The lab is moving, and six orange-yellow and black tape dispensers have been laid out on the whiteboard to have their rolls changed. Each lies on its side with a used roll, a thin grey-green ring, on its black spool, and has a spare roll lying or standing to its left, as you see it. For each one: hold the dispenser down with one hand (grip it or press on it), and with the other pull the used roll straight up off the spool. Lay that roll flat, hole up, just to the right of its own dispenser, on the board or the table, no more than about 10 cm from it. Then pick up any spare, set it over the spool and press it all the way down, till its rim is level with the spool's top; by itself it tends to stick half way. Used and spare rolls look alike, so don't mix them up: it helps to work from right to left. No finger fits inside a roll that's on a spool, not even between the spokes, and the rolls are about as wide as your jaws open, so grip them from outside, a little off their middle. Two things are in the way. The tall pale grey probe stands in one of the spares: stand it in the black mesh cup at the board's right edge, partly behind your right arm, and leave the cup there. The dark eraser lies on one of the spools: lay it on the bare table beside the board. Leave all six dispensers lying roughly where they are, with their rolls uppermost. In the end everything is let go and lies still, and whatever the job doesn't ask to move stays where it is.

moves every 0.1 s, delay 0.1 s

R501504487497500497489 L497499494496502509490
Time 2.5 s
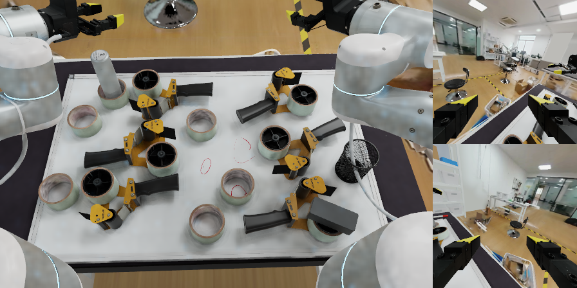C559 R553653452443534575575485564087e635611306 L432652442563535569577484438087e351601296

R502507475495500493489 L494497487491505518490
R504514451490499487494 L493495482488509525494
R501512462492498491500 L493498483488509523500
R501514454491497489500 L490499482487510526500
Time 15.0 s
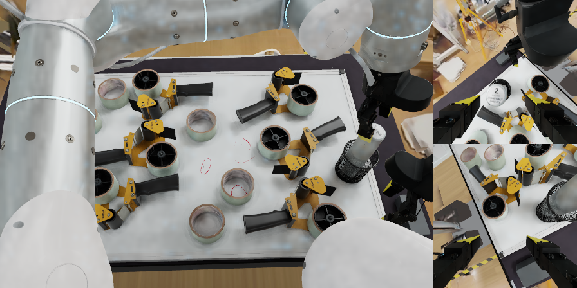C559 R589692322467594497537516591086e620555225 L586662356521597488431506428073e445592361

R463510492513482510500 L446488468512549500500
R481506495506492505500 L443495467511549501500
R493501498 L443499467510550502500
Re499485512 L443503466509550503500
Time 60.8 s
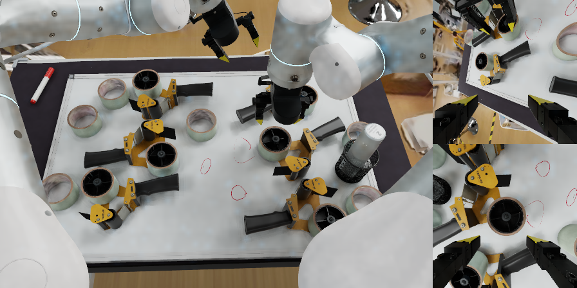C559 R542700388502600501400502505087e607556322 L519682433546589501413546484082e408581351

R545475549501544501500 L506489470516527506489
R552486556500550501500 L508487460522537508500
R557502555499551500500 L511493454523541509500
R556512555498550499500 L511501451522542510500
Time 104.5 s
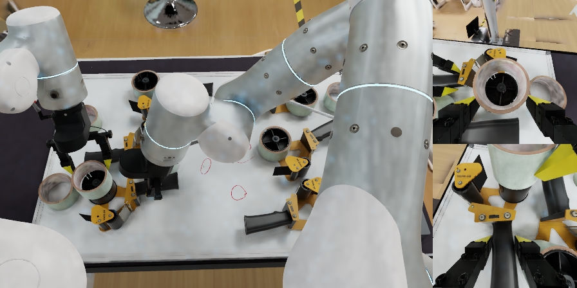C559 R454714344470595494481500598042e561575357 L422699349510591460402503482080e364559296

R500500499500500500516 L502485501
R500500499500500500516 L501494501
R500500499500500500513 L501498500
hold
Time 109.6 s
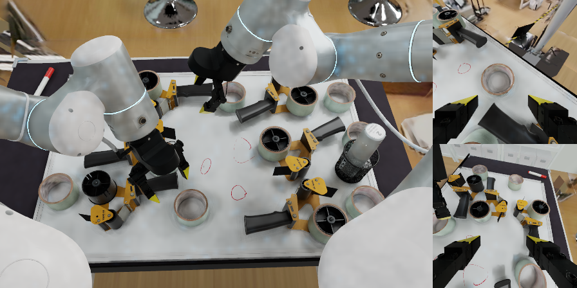C559 R487683393454589499483493598086e610574332 L472699338528591471428499430086e374559314

L441478513510508504500
L432486514510507505500
L430491513510507505500
L428496512509507506500
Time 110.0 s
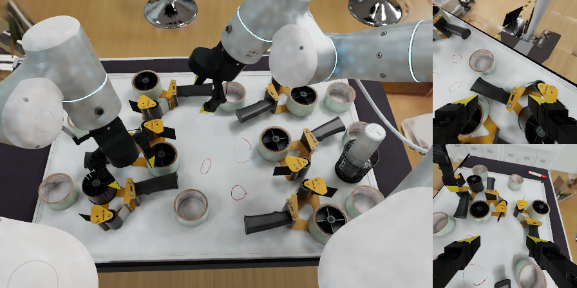C559 R487683393454589499483493598086e610574332 L449691342519596480419504441086e369549292

L427498513509506506500e497488457
L426501513509507506500
L426505511508507507500
L428509511507506507500
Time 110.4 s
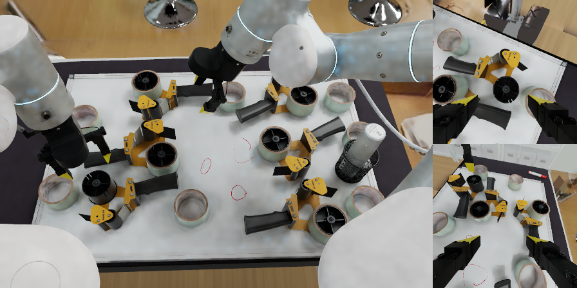C559 R487683393454589499483493598086e610574332 L421691347509599491411504454086e367545277

L430512511507506506500
L446511508506505505500
L461508505504502504500
L481504502
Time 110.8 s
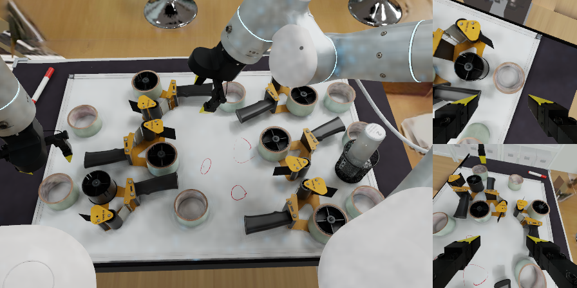C559 R487683393454589499483493598086e610574332 L397695351500600499407500464086e364548269

L492501501
hold
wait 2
L499505501
L499511501
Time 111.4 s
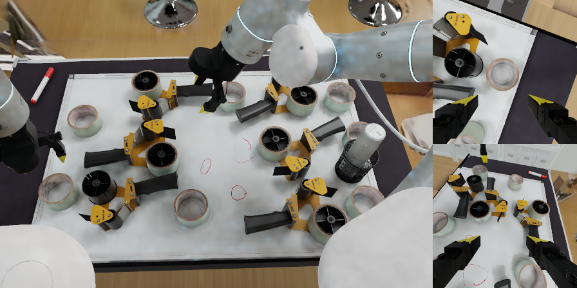C559 R487683393454589499483493598086e610574332 L394696351499600500407499464086e363549268

L500522500
L500530500
L500530498
L499527497
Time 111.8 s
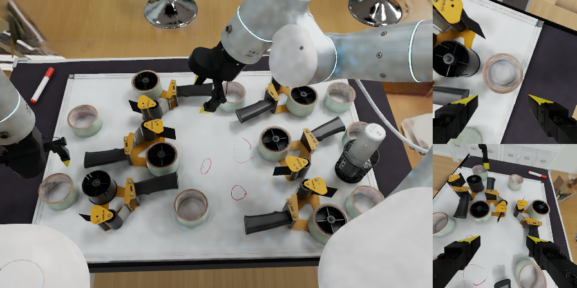C559 R487683393454589499483493598086e610574332 L394703352499600501407500464086e361553272

L500520494
L502515492
L504511490
L505509489
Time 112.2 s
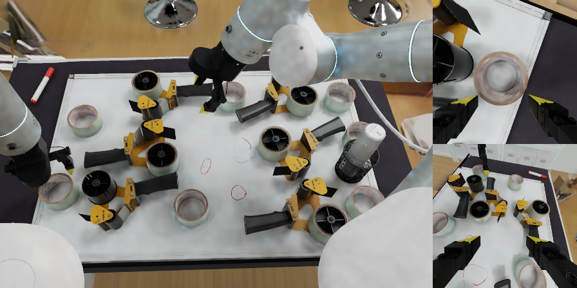C559 R487683393454589499483493598086e610574332 L394712350499600501407499464086e358559276

L504507490
L504505492
L503503495499500499462
L503501498499500499462
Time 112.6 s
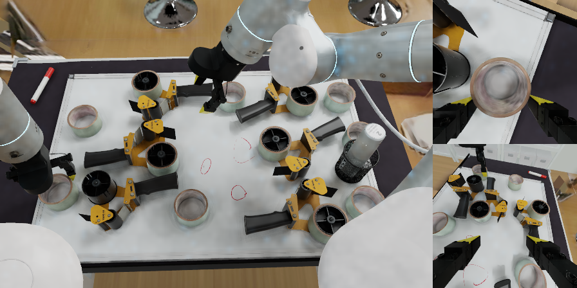C559 R487683393454589499483493598086e610574332 L395714347499600500407499464085e357560276

L502501499500500500466
L502501498500500500466
L502492498500500500466
L502484498
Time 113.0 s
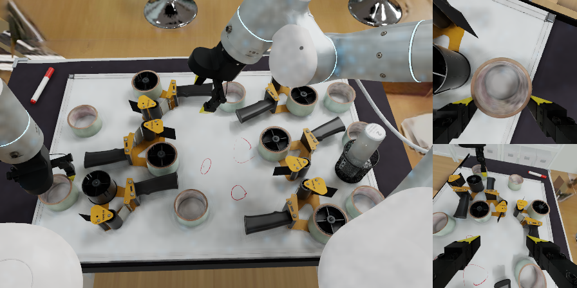C559 R487683393454589499483493598086e610574332 L395714347499600501407499464083e357560276

L501463500
L502448501
L502450503
L504460502
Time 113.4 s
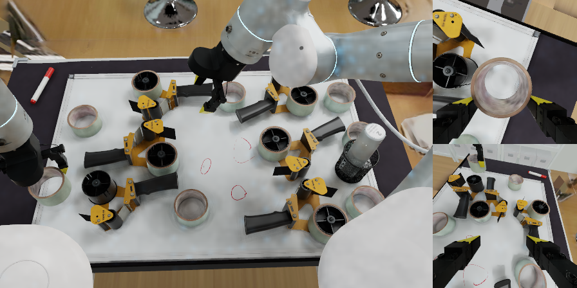C559 R487683393454589499483493598086e610574332 L394700346499600500407499464083e363550268

L504478500e512484489
L502491501e506492498
L502499499
L502501498
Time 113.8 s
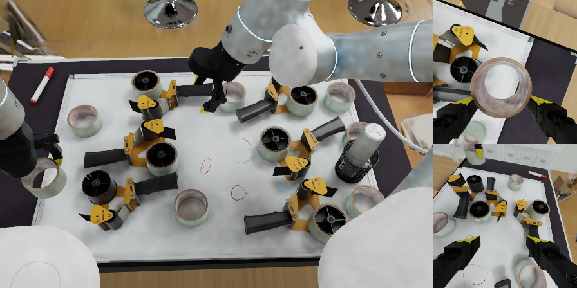C559 R487683393454589499483493598086e610574332 L395692347499600501407500464083e367544263

L502500499
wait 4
L509498501500502499490
L518495502500504499490
L538494505501508499490
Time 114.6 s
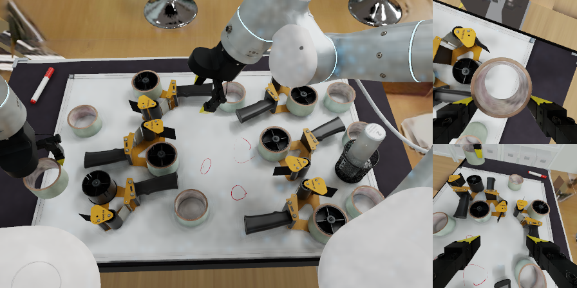C559 R487683393454589499483493598086e610574332 L397691347500600500406500465083e367543265

L553495508501511499490
L555504508501512498490
L548512507502511498490
L529515503501506499490
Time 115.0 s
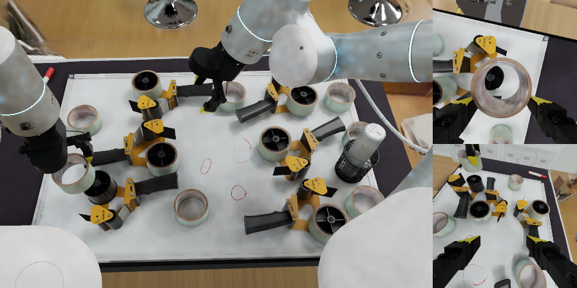C559 R487683393454589499483493598086e610574332 L415691350501600502403502477083e369543273

L515513501500503499490
L504507501
L499503501
hold
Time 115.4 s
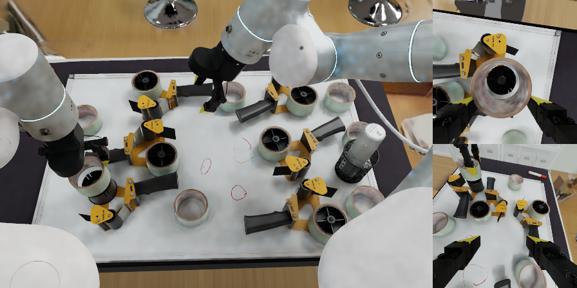C559 R487683393454589499483493598086e610574332 L421695350503600502402503482083e368546280

hold
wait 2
L501507500
L504513499
L503513498
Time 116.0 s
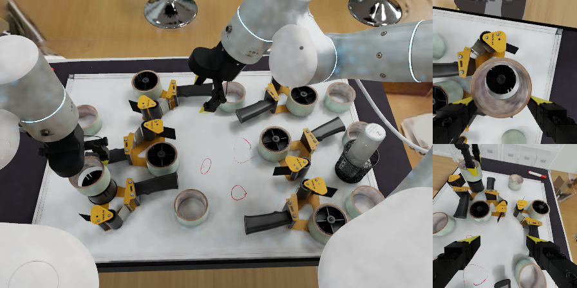C559 R487683393454589499483493598086e610574332 L421696350503600503402503481083e367546281

L501509499
L499506500
L500506500
L500507500
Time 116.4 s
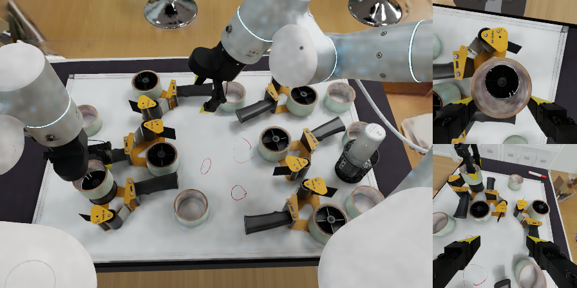C559 R487683393454589499483493598086e610574332 L422700350503600503402503482083e366549285

L500507500
L500510500
L500513501
L500516500
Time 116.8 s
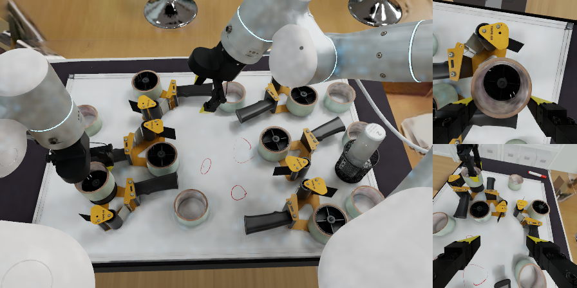C559 R487683393454589499483493598086e610574332 L422703350503600503402503481083e365551288

L499517500
L500515500
L500513500
L500510500
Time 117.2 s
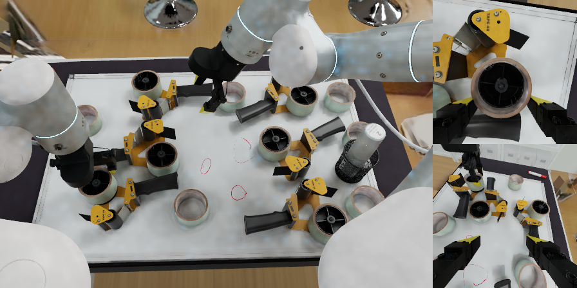C559 R487683393454589499483493598086e610574332 L422709350503600503402503481083e364555292

L499508500
L499506500
L499505500
L499503499
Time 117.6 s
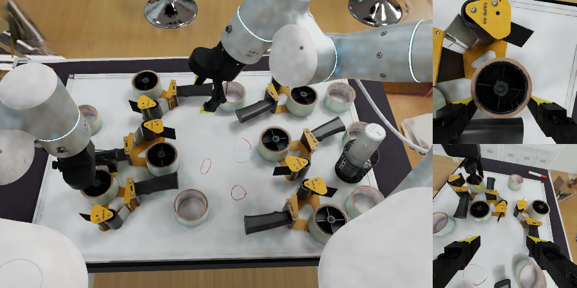C559 R487683393454589499483493598086e610574332 L422712351503600503402503481083e364558295

L500503499
L500501498
L500499498
L499499498
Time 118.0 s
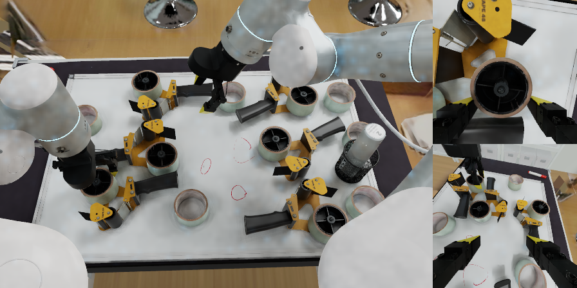C559 R487683393454589499483493598086e610574332 L422712351503600503402503481083e364558295

L499500498
L499500498
L499500498
L499500498
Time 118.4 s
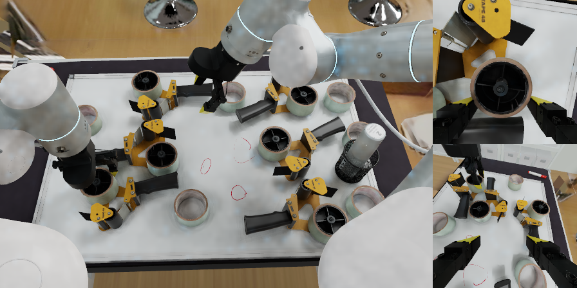C559 R487683393454589499483493598086e610574332 L422712351503600503402503482083e364558295

hold
hold
hold
hold
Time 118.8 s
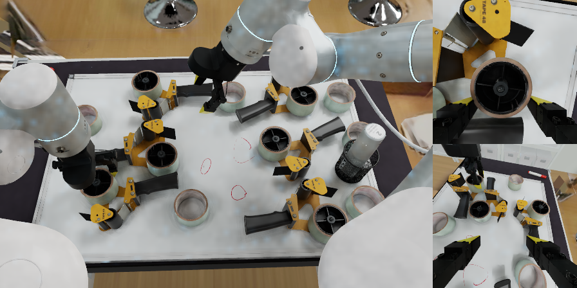C559 R487683393454589499483493598086e610574332 L422712351503600503402503481083e364558295

R496498494506493498500 L500500499500500501514
R492496488511487496500 L500500499500500501505
R483490474519475492500 L499499503
R477487465526465489500 L500497507
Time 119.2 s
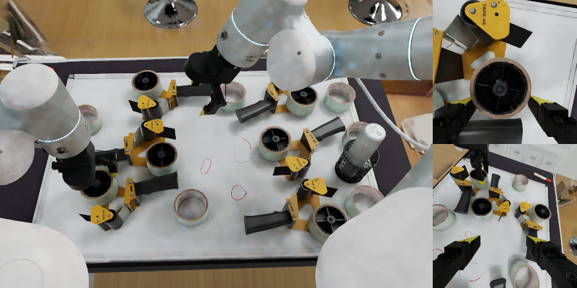C559 R486682390458591503468482593086e607571332 L422712350502600502402503481087e364557295

R470487458527461486500 L499488511
R469491457526460483500 L499480514
R468500458524458481500 L501467513501497499500
R467507457522458480500 L503459510501494498500
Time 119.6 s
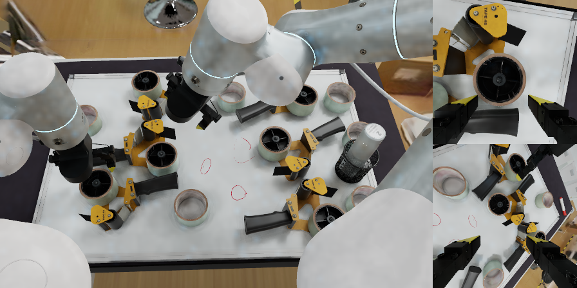C559 R478680376474594521420467550086e596559335 L421707353502600501402502481087e365554292

R468523458519461480500 L507466512501480495480
R468534459517463480500e439503532 L510478513501467493480
R474532467511472484500 L511490514498459492489
R477522473506481490500 L511497514496454490500
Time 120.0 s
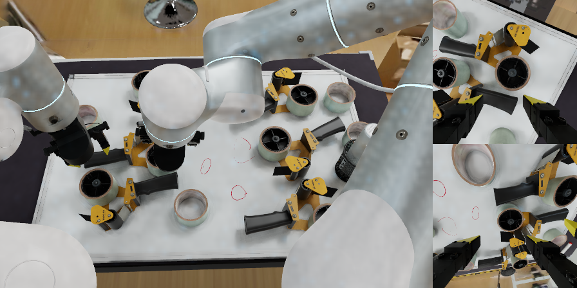C559 R470691362488592537401490494086e576554343 L423696357509600502416509446068e366549285

R487510488503491495500 L510500515495453490500
R493503493500497499500e504515508 L510502513493454490500e501503512
R498500499e512514505 L511502513491456490500
R499502498 L510503511490456490500
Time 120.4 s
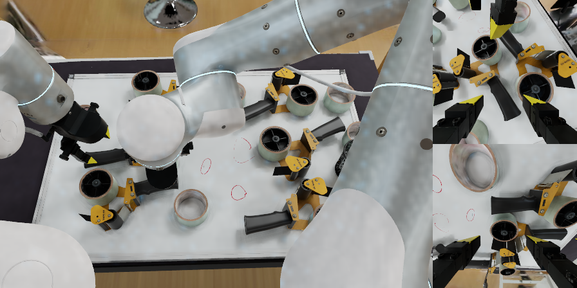C559 R465694358490591540402497482086e570558348 L428695363522597505475510404068e366551287

R501503499 L508502509492468492500
L507502505494480494500
L505500503497490497500
L504500501
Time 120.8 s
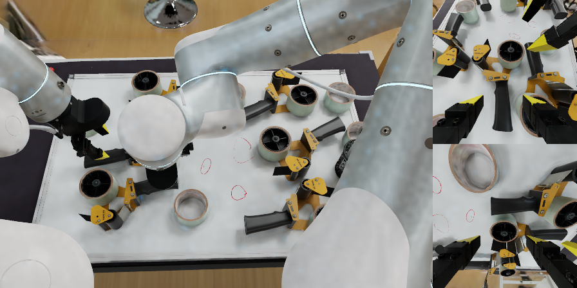C559 R465695358490591539402497482086e571560348 L430696367530595505517500402068e366552290

L503500501
L502499501
L502499501
L502499502
L501499502
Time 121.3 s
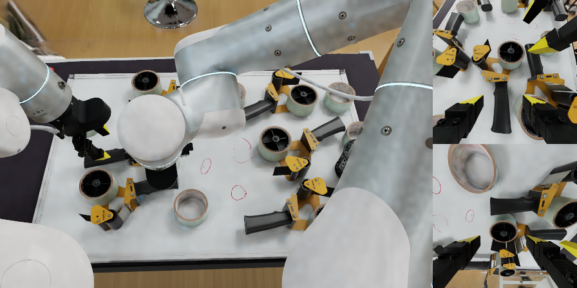C559 R465695358490591539402497482086e571560349 L431696366530595505518499402068e366552291

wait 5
R499508500 L500506500
R499515500 L501512500
R499527499 L501525498
R498535499500499500500 L501534498500499500500
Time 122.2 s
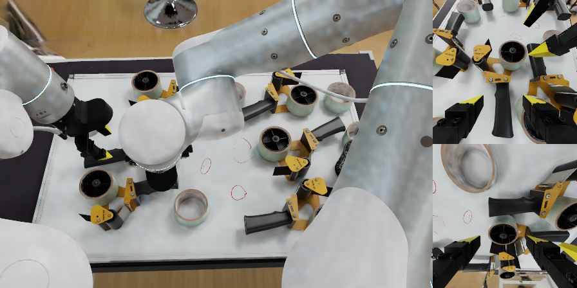C559 R464699358489591540402496482086e569562350 L431698368530595506519500402068e365555293

R499534500e487522513 L501535497
R500528502e492521511 L501531496
R498520507 L500523498
R498515510 L499517498
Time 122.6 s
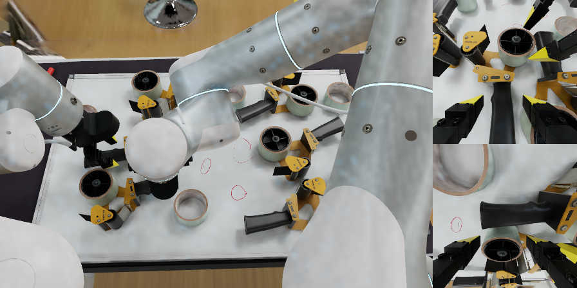C559 R464710359489591540402496481086e564569355 L433710367531595507520500402068e364563301

R498510510 L499510499
R500507508 L499505499
R500504504500500499461 L499502499500500501460
R501501502500500499461 L499501499500500500460
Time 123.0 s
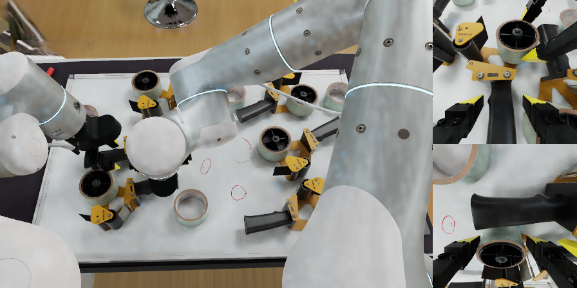C559 R463714362489591539402497481085e562572356 L433713367530595506520500402061e364565304

R500501500499500500466 L499501499499501500467
R500501500499500500466 L500501499499500500480
R501501500500500500466 L500501498500500500479
L500501498500500500479
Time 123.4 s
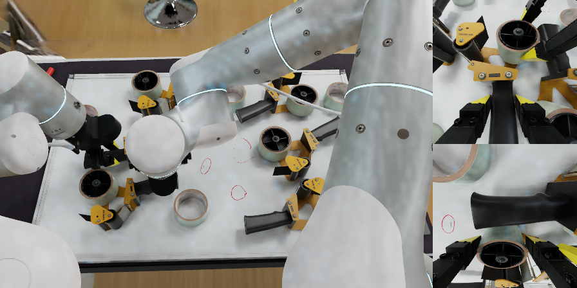C559 R463714362489592539402497481083e562572356 L432713368530595506519500402041e364565304

L499501498
L499501499
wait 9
R501495500
R501490501
R501478501
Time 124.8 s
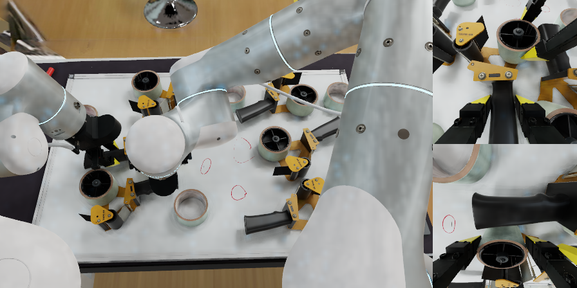C559 R463713362490592539402497480083e563571356 L432713368530595506519500402041e364565304

R501470502
R501463503
R502460504
R517461513501494500490
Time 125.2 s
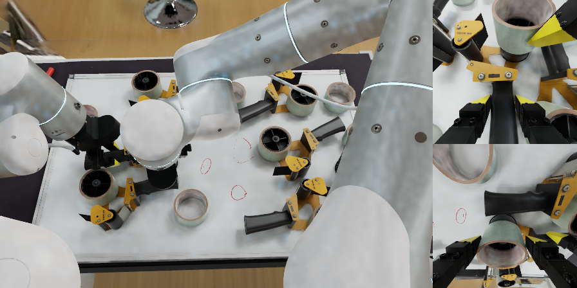C559 R464702362490592538402497480083e569566352 L433713367530595506519500402041e363566304

R530463521501489500490
R554481533502486499490 L499500500500500501526
R566496539502482499490 L499500500500500500526
R564510534501488497490 L500500500500500500520
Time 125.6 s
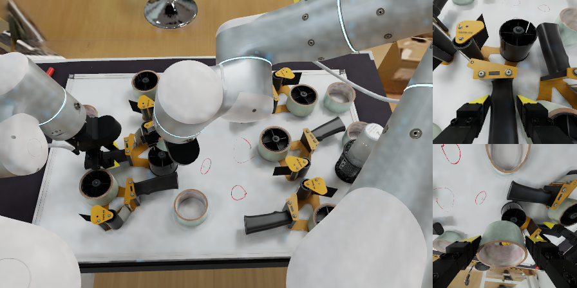C559 R471690368481591537408497461083e582557343 L432713367530595506520500402047e364565304

R551514527501495497490
R525509512 L500494500
R511503505e507503497 L500488500
R501499501e505503499 L498471501
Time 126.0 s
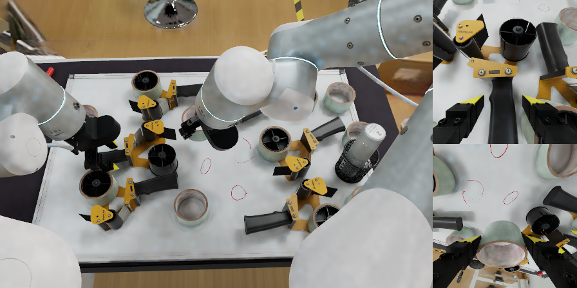C559 R490694378479591536415501448083e591556336 L432713367530595506520500402066e364565304

L496458501
L485453512498490503500
L477456520495482505500
L464470533494473509521
